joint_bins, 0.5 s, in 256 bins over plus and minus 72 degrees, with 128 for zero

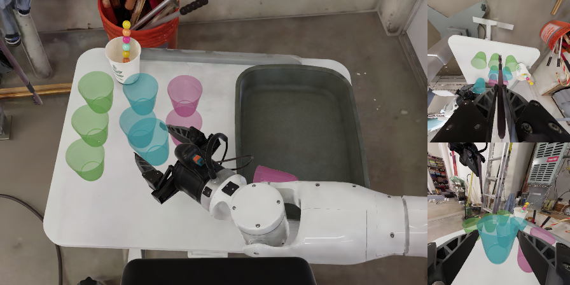R joints -32 -47 -11 -117 56 1 -34, 414 101 136, 66 71 -26, 74 -66 9, 66. L joints 1 -30 -5 -55 144 -4 89, 496 329 251, 11 -61 -78, 99 15 2, 12. Camera -3 8 858, 50 -2 -87, 0 -100 3

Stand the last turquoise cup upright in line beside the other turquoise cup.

104 106 130 159 109 105 116 77 128 128 128 128 128 128 128 0
